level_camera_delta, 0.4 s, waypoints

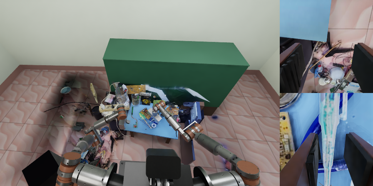R 132 1204 647, 7 98 21, 66 11 -74, 24. L -149 1121 543, 1 100 0, -7 0 -100, 44. Camera 1229, -1 78 63, 100 1 0

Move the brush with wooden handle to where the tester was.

R502499502500500499499 L501500500500499500501
